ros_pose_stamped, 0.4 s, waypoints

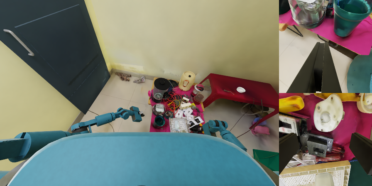R 290 -624 96, -1 -1 -100, -99 15 1, 72. L 457 -32 176, 19 -64 -74, -96 -27 -1, 0. Base. Camera 64 2 1095, 60 0 -80, 0 -100 0
right_pose: {position: {x: 0.2899, y: -0.6244, z: 0.0958}, orientation: {x: 0.653, y: -0.757, z: 0.002, w: 0.007}}
right_gripper: {position: 0.0719}
left_pose: {position: {x: 0.4572, y: -0.0320, z: 0.1764}, orientation: {x: 0.744, y: -0.565, z: 0.287, w: 0.213}}
left_gripper: {position: 0.0000}
base: {forward: 0.0000, left: 0.0000, turn_left: 0.000}

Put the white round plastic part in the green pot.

right_pose: {position: {x: 0.2863, y: -0.6471, z: 0.0964}, orientation: {x: 0.637, y: -0.771, z: 0.000, w: 0.005}}
right_gripper: {position: 0.0720}
left_pose: {position: {x: 0.4571, y: -0.0320, z: 0.1763}, orientation: {x: 0.744, y: -0.565, z: 0.287, w: 0.213}}
base: {forward: 0.0000, left: 0.0000, turn_left: -0.002}
